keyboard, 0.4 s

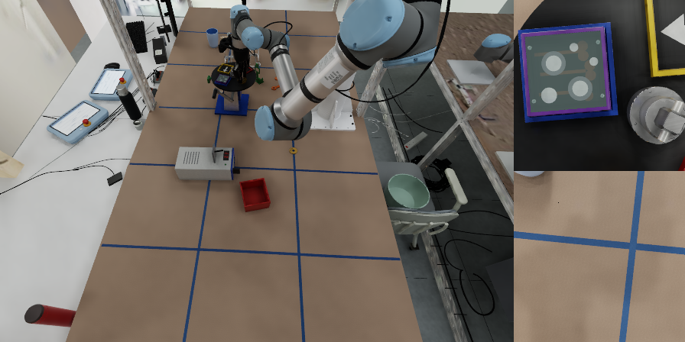R -74 851 1883, 4 100 -2, -7 3 100, 87. L -63 824 1099, 0 100 0, 41 0 91, 45. Camera 1048, 1 83 55, 100 -1 0

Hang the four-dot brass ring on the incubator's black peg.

L> r21 x40
